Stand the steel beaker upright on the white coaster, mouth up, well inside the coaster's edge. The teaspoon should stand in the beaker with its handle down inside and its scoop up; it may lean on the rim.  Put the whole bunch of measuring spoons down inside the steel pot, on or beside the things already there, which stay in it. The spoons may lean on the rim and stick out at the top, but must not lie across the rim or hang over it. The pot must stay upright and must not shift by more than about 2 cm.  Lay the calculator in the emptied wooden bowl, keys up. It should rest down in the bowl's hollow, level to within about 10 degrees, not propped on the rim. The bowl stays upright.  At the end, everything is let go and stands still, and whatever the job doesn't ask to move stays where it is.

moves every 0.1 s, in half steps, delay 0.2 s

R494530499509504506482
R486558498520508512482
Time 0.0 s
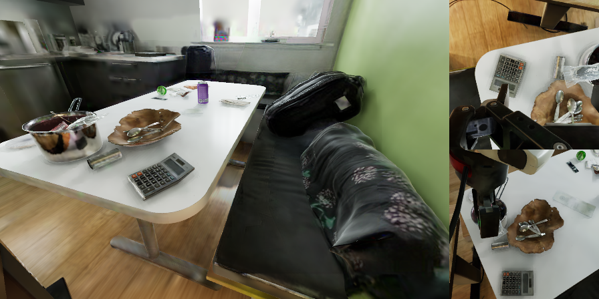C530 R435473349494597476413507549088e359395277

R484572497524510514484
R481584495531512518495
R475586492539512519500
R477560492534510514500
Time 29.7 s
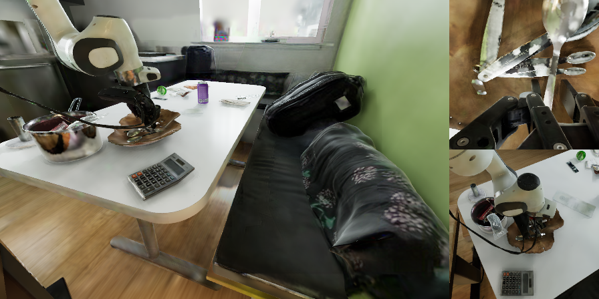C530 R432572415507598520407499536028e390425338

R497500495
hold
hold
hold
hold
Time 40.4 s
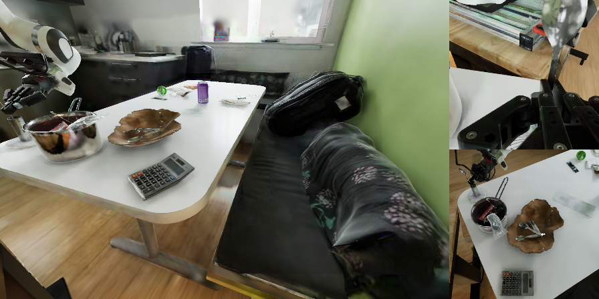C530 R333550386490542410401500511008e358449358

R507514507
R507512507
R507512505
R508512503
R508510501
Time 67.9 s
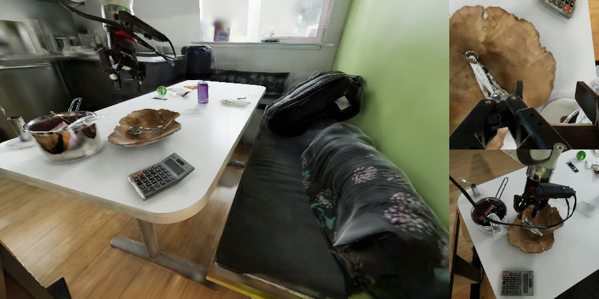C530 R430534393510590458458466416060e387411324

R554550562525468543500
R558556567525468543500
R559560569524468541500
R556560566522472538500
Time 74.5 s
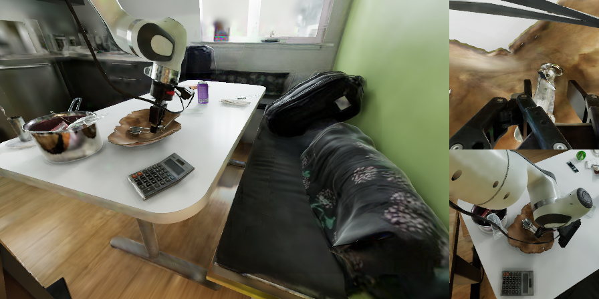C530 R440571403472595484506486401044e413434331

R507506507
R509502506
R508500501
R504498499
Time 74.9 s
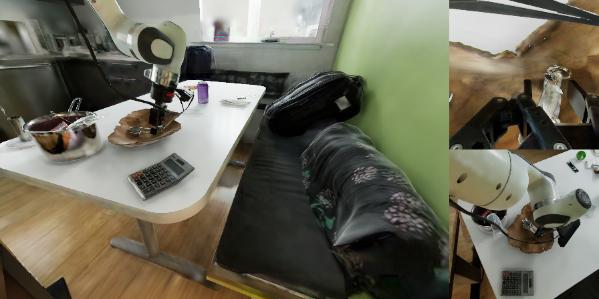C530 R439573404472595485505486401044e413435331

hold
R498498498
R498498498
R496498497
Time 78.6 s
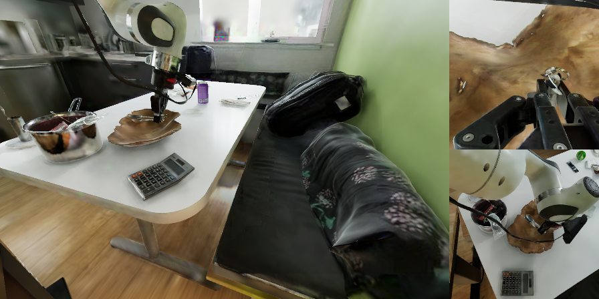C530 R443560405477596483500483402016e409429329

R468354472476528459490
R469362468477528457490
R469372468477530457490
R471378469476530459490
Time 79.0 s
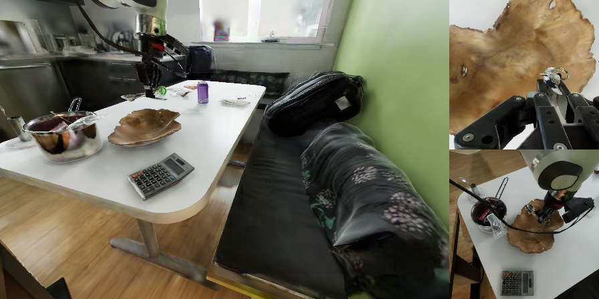C530 R440538404492596474484473405016e398418326

R469386468478530460490
R467388470478528460490
R462394471478528460490
R456396470479528458490
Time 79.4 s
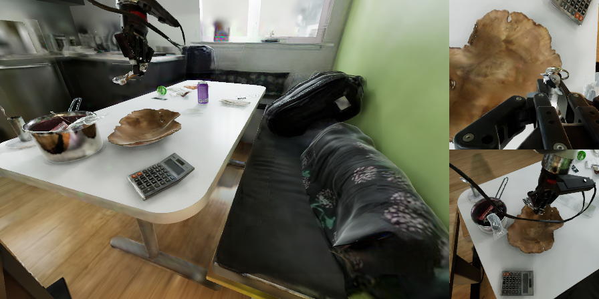C530 R436520399506592462464467413016e389411323

R445408466481528458490
R438416461481528458490
R430434456480528460490
R427446451482526462490
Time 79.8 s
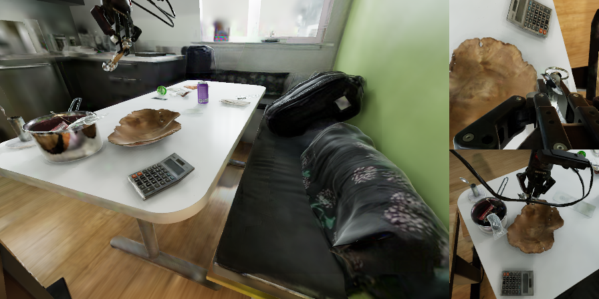C530 R430505394519584449445466424016e382408321

R442466462487520471490
R438480457487518471490
R433488450487520471490
R441492455488516474490
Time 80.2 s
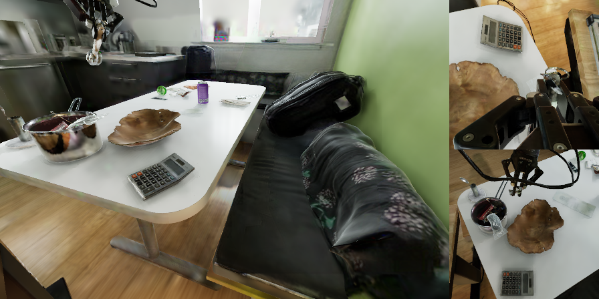C530 R420498387525574438430470435016e377406320

R433496452488516474490
R428496447487516471490
R433496452488514474490
R430502449488516474490
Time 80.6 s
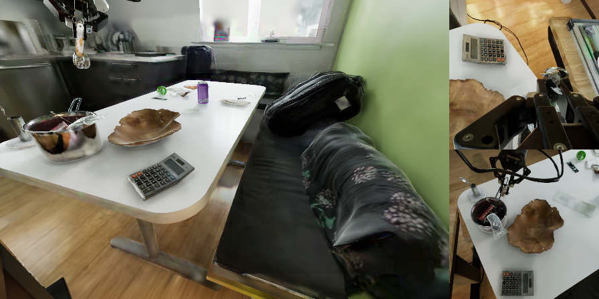C530 R412497381528566430420475445016e374406321

R424508446487516471490
R426512449488518476490
R421528450488518476490
R419544452488520478490
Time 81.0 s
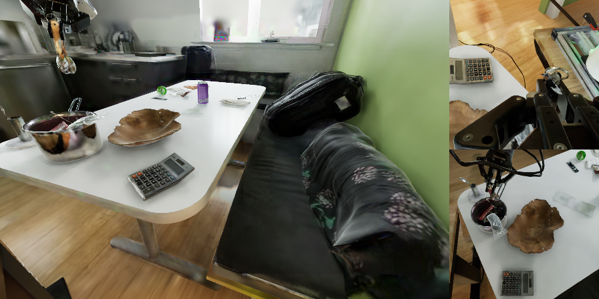C530 R403498373531556423413484453016e372406322

R426548457489520482490
R437558465489518484490
R449560475490516486490
R458558483490516488490
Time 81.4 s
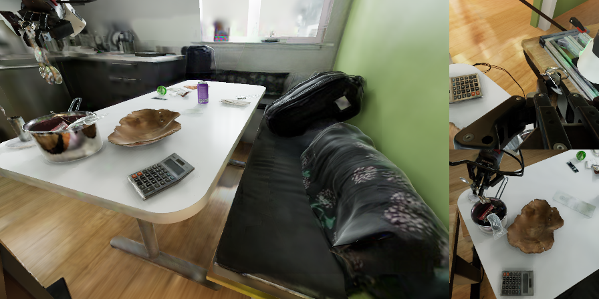C530 R394503366532547418408493461016e370407324

R463548490493514493490
R468542495495512495490
R473534502498510498490
R475530506500508500490
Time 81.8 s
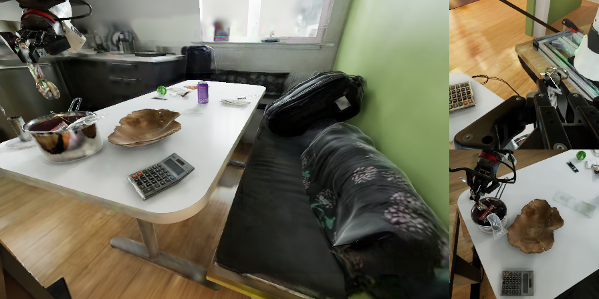C530 R391510363531540414406498466016e371411329

R476528508500508500490
R476530510502506500490
R476530512502506500490
R478532512502506500490
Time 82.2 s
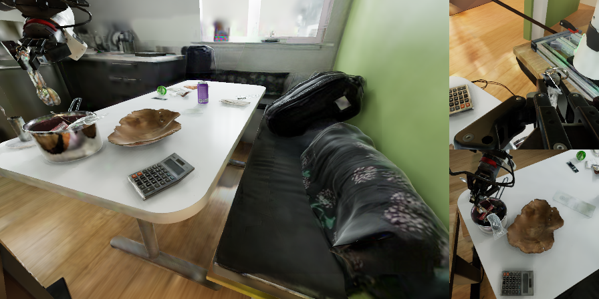C530 R391513362530538412405500467016e372413331

R478530512502506502490
R480524513504506503490
R480520513504506503490
R480516513504506503490
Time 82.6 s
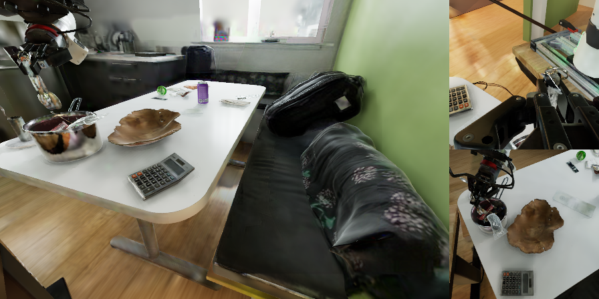C530 R391516361530536412405501468016e372414333

R480514513506504503490
R480512513506504503490
R480512513504504503490
R480510509504504503490
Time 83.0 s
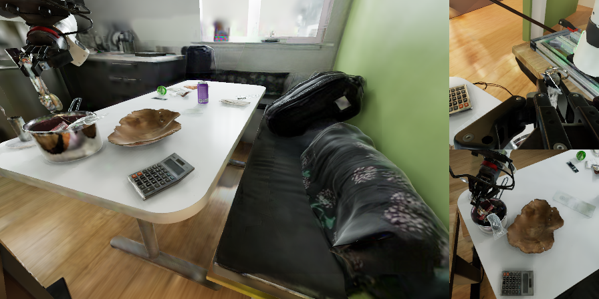C530 R391517362530537412405501469016e372415334

R487508506
R493506503
hold
hold
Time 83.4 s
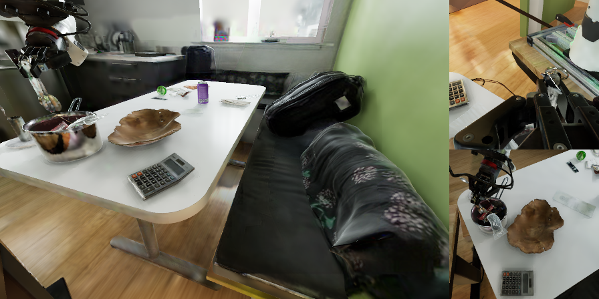C530 R388518363528538412405500470016e372415334

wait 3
R497518493498502502490
R496536487493504503490
R495558483489508502490
R497572479487510502490
R499580482485510504490
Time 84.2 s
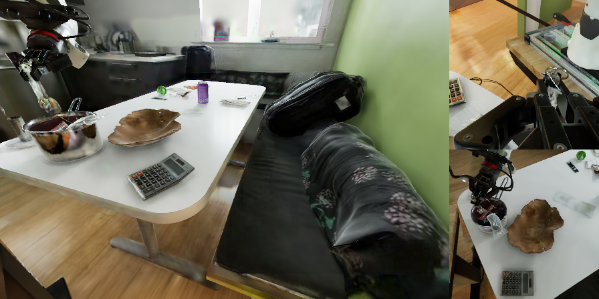C530 R387521362526538411404499471016e372417336

R500580488485510504490
R501580494487510502490
R500574498491508503490
R500554502494506501490
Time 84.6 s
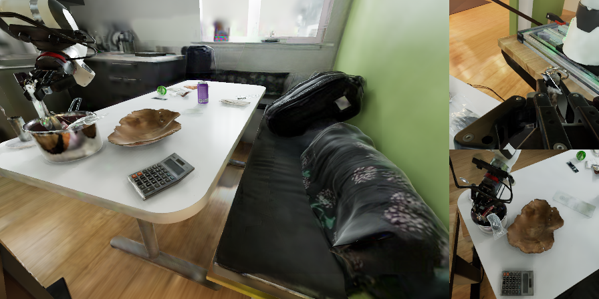C530 R387532359522532408403496476016e374423342

R499544504
R499538504
R499534504
R500528502
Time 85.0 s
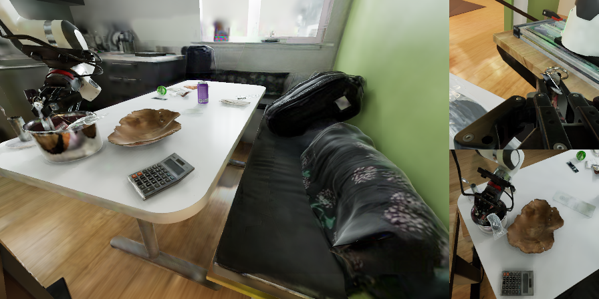C530 R387541359519529406402495478016e376430348

R502524500
R502522500
R502520500
R502520500
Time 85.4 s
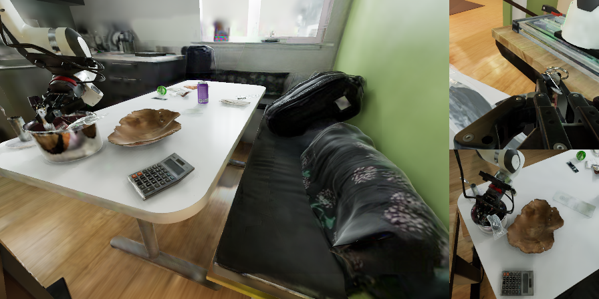C530 R387546359519529406402495479016e376434350

R502520500
R502516500
R502510498
R504504499
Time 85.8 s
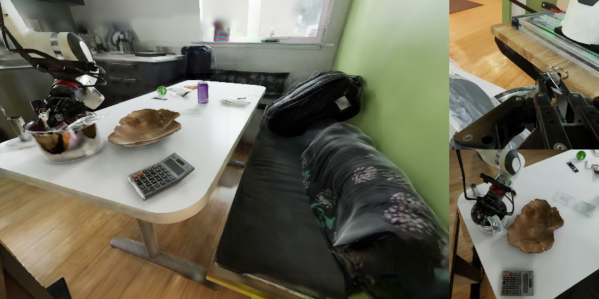C530 R387549359518529406402495480016e377435351

R504500499
R504500501
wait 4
R504500499500498500522
R504500499500498500522
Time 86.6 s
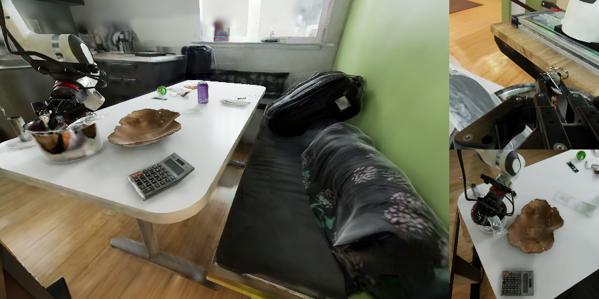C530 R387550359518529406402495480016e377436351

R504498499500498500522
R504498499500498500514
R504498499500498500505
hold
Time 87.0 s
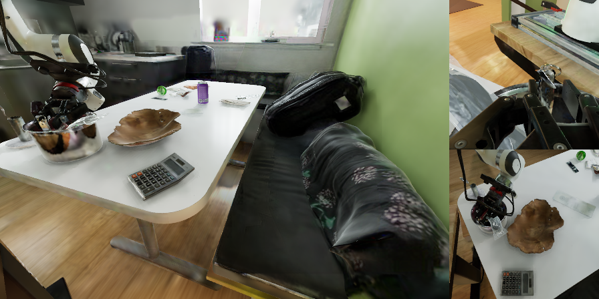C530 R387550359518529406402495480036e377436351

hold
hold
hold
hold
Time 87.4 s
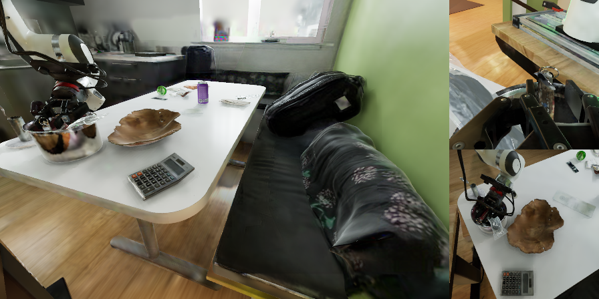C530 R387550359519529406402495479038e377436351

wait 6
R493468529502500502500
R488436561
R505402580506498511500
R521382589509498520500
R550396565512498524500
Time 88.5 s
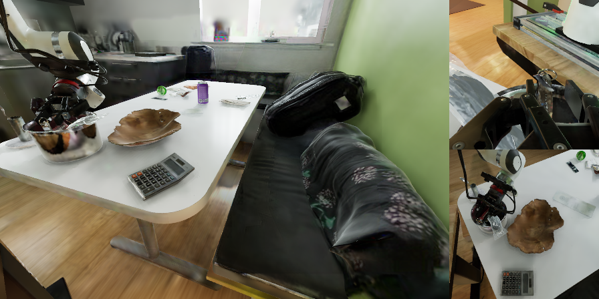C530 R387546362519530406403494478038e377435350

R571418536512500524500
R583438512510500524500
R561464500505500517500
R562476494505498519500
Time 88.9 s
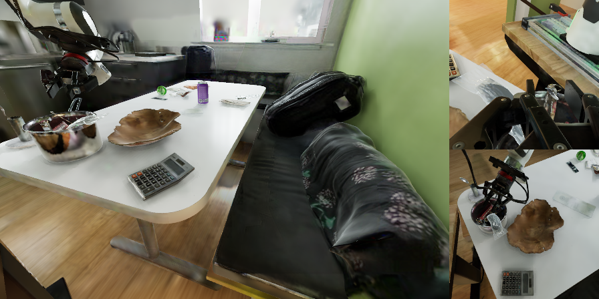C530 R394532372517538409404485476038e378429346

R566486493508496522500
R578488495510494524500
R562490494511496518500
R566492495513498520500
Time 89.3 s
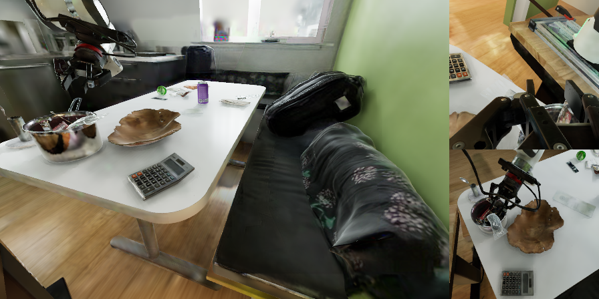C530 R405528372513542410406476475038e383426343

R572494496514496523500
R584494496516494525500
R566496495513496518500
R568498495513496520500
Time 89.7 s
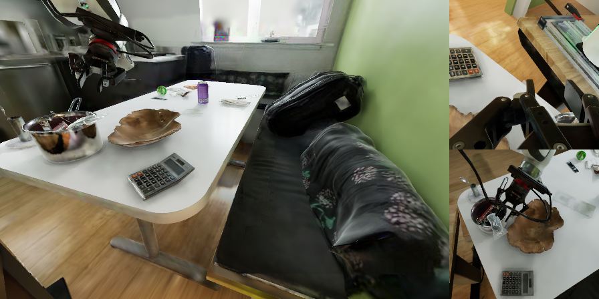C530 R416526372510548413410467472038e387424339

R572500496514496523500
R584502498516494527500
R565500501513496520500
R570502504513498520500
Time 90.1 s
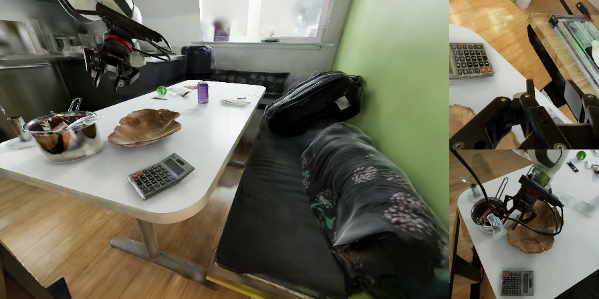C530 R427526370506554416414459468038e391422336

R576504507514496523500
R586508509516496527500
R569508510513498520500
R573518510512498522500
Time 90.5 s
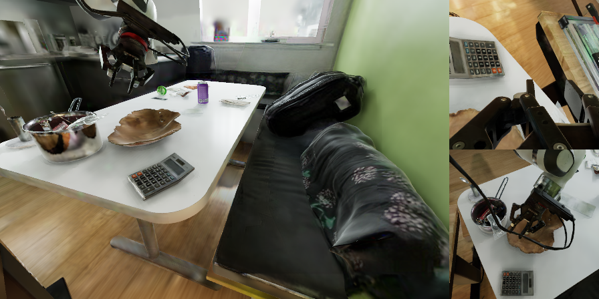C530 R438526369501559419420452464038e395422333

R575530513514498525500
R584538516515496529500
R566536515512498522500
R568544518512500524500
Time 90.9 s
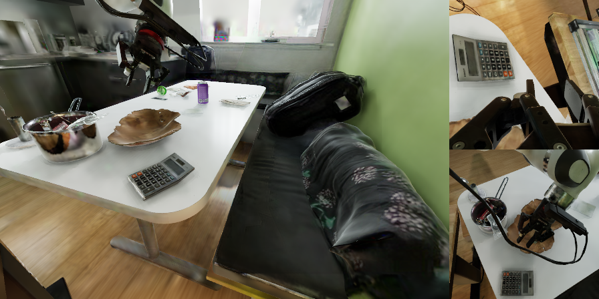C530 R449526368496564423427446459038e400423331

R568552518514500525500
R576560521515500529500
R557552520512502522500
R553564521514502525500
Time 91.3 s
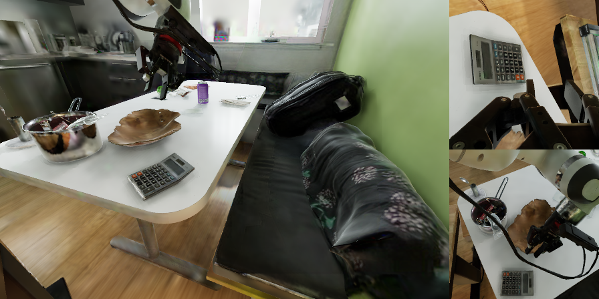C530 R460530367491566426434440454038e406428331

R547576522514502525500
R551586523515502529500
R539572523514504523500
R537580519514504523500
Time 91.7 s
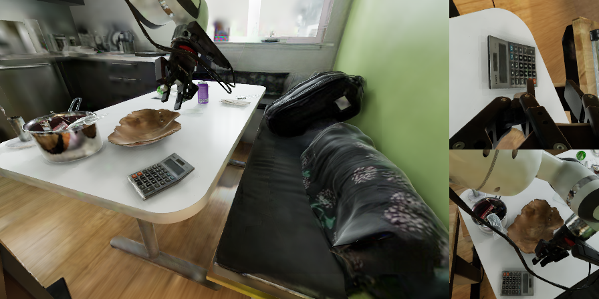C530 R469536366485568429442436450038e413436332

R535586518514504523500
R535590518514502523500
R528578517513504520500
R515574509511504518500
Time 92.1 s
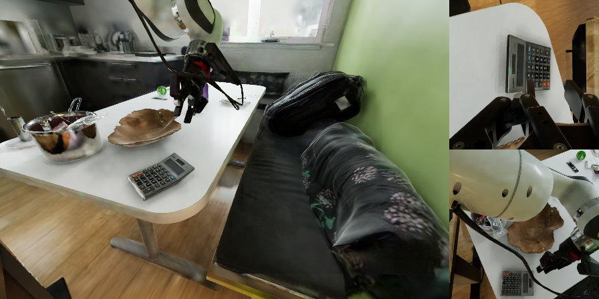C530 R475546366479570432449433447038e418445333

R503564505509504516500
R496554501510504514500
R493548503510504512500
R493542505510504510500
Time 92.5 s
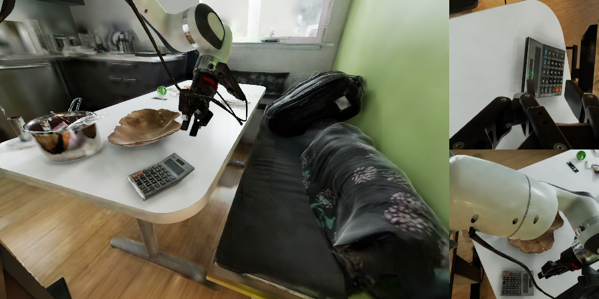C530 R478555364475570433454431445038e422453333

R491538505509506510500
R489536504509506510500
R487536504509506510500
R487536504509504510500
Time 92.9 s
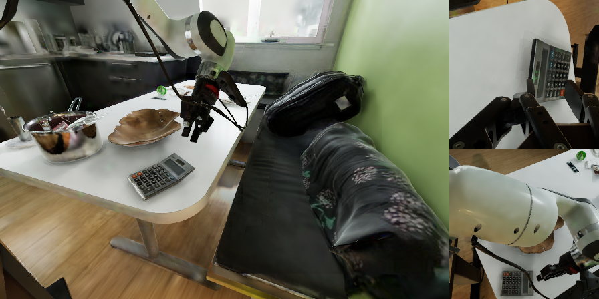C530 R479558362473570434456430443038e423455332

R487534504509504510500
R486530508507504507500
R486526510507506507500
R486522512507506505500
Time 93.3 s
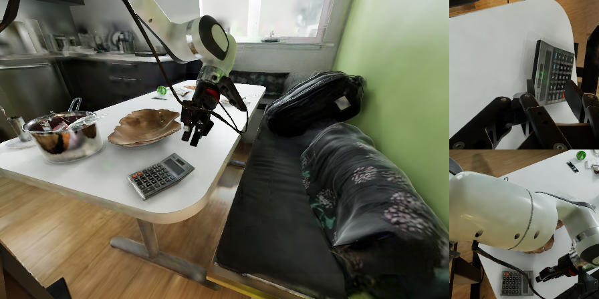C530 R479561361472570435458430443038e424455332

R488520512507506505500
R488518512505506505500
R488518512505506505500
R490516509505504505500
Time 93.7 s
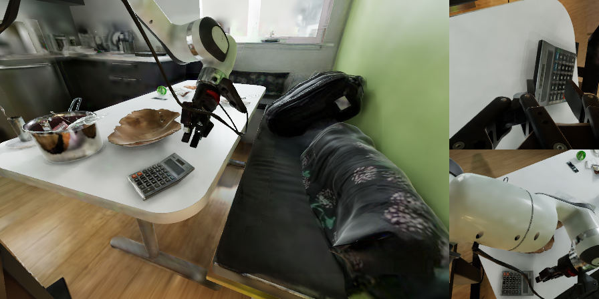C530 R479562361471571435458430442038e424456332

R495512507
R499506504
hold
R504498503
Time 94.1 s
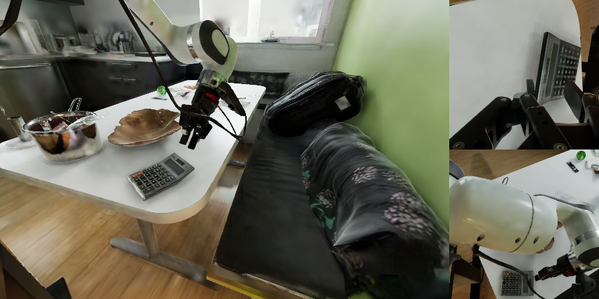C530 R477564362468571438458430442038e425457331

R504498503
hold
hold
hold
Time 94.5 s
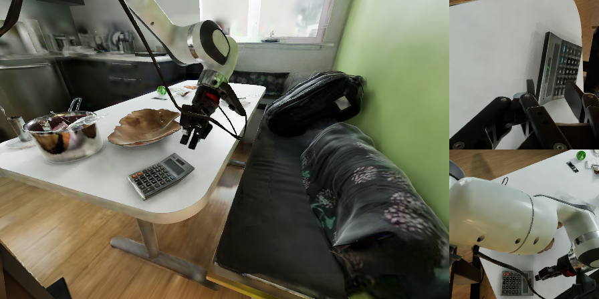C530 R477564362468572438458431441038e425457331

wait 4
R491514482
R484528465
R484528465498500498500
R482534460
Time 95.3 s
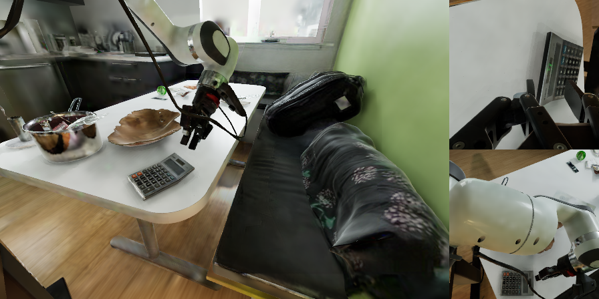C530 R477565362468572438458431441038e425457331

R484528461
R486520465497498495500
R486510465497498493500
R488502465497498493500
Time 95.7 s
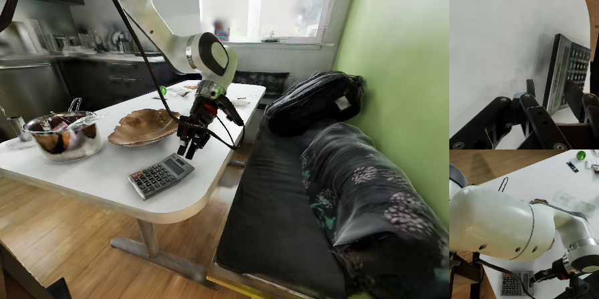C530 R475571358466571438460430441038e426457330

R490498466497498491500
R492494466497498491500
R490494466497498491500
R490496464497498491500
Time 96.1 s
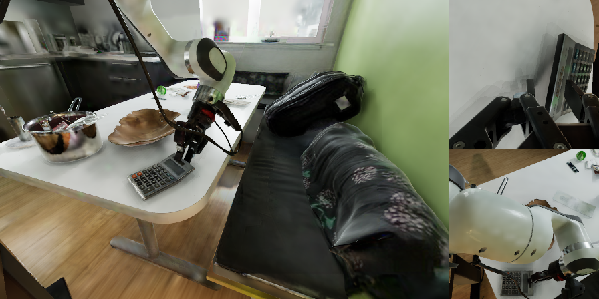C530 R473573356466571438460430441038e426456329

R490496462497498491500
R490496464495498491500
R491496468495498491500
R495496473495498491500
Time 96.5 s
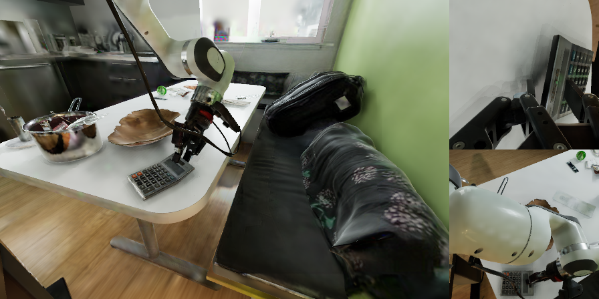C530 R472573354466571439460430441038e426453328

R498496477497498491500
R500496478497498491500
R499496480497498491500
R499496480497498491500
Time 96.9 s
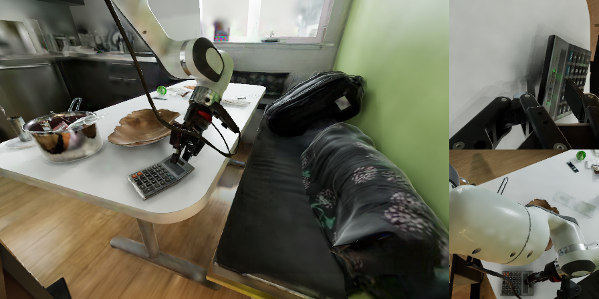C530 R472573352466571439460430441038e426452328

R499496480497496493500
R495496483
R492496488
R493498495
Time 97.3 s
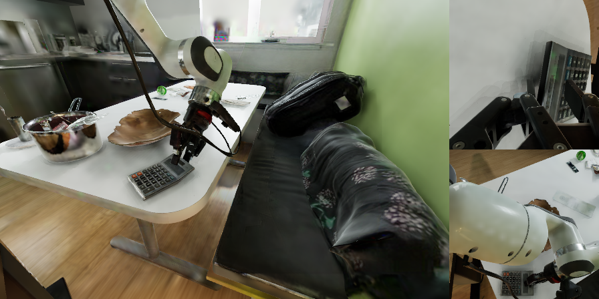C530 R472573351469572438458431441038e426450327

R496500497
hold
hold
hold
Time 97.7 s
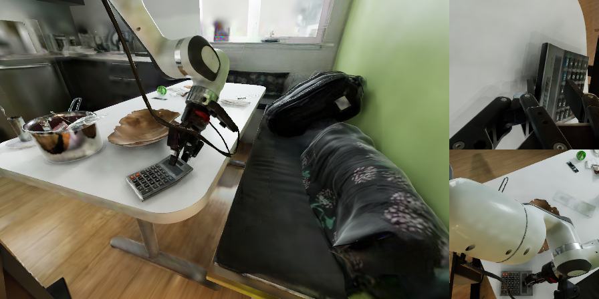C530 R471573349469572437458431441038e425448327

hold
hold
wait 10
R500502502498500502462
R500502500498500502462
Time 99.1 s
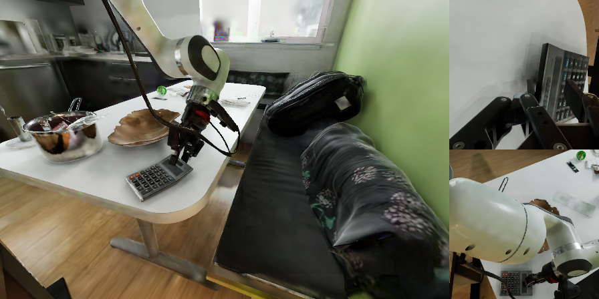C530 R472573350469572438458431441038e425448327

R500502500498500502464
R498502498498502502474
R500502498500502502481
R500506500500500500481
